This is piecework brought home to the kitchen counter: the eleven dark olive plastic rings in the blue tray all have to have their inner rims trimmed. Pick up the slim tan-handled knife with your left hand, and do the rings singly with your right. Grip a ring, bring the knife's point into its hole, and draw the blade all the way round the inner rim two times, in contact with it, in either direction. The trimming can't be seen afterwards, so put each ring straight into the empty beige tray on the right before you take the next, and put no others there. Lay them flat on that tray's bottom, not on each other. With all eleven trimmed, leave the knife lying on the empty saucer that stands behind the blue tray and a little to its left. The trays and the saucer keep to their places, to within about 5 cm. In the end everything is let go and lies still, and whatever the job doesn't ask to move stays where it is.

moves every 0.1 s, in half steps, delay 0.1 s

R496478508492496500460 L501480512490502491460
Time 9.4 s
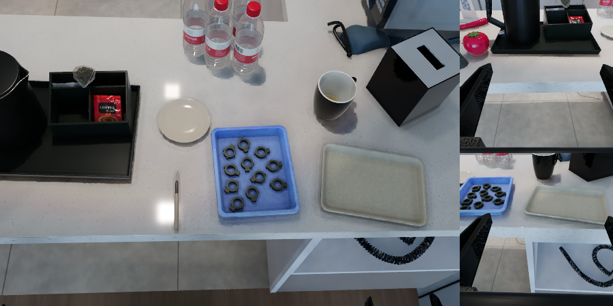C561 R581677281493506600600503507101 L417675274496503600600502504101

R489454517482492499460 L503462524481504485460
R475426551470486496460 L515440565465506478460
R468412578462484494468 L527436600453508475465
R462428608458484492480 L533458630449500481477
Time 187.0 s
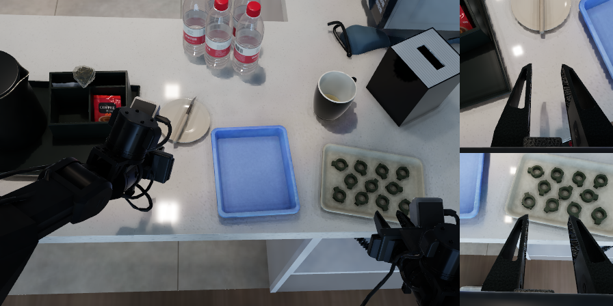C561 R583681318497552585600500504034 L478683348522570568595500469027

L500502496
hold
hold
hold
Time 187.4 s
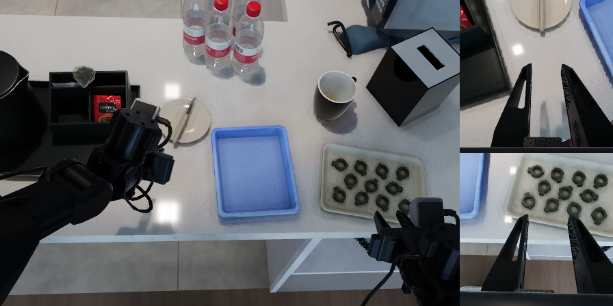C561 R583681318497552585600500504034 L478684347522570568595500469027

hold
hold
hold
hold
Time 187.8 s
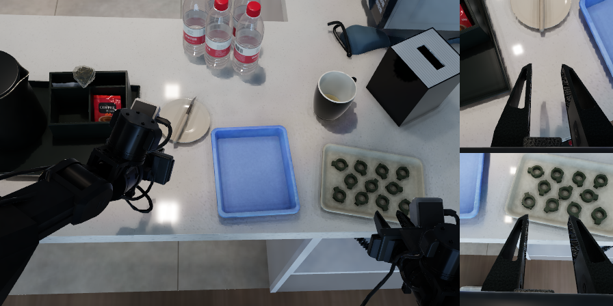C561 R583681318497552585600500504034 L478684347522570568595500469027

hold
hold
hold
hold
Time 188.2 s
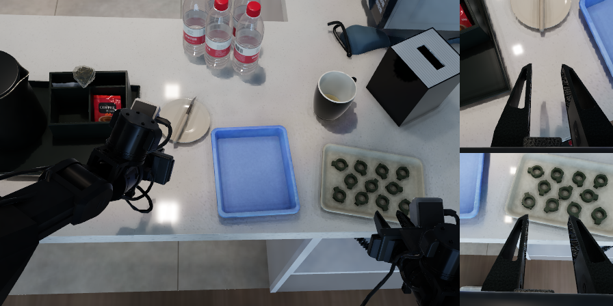C561 R583681318497552585600500504034 L478684347522570568595500469027

hold
hold
hold
hold
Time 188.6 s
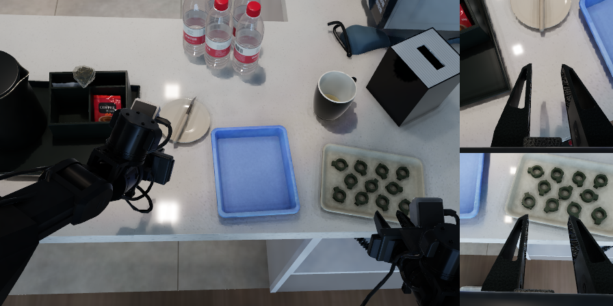C561 R583681318497552585600500504034 L478684347522570568595500469027

done
